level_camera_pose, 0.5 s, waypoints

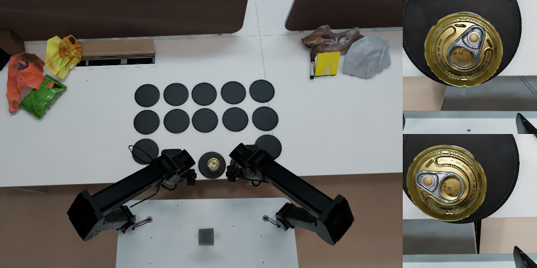R 161 1037 154, 0 100 0, 100 0 4, 87. L -118 1035 136, 0 100 -1, 100 0 2, 88. Camera 1098, -1 95 30, 100 1 0
R540759288500600500600500504087 L471759284500600499600500502088

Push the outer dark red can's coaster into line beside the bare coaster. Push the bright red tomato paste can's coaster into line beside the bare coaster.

R540770288500600499600500505087 L470769284
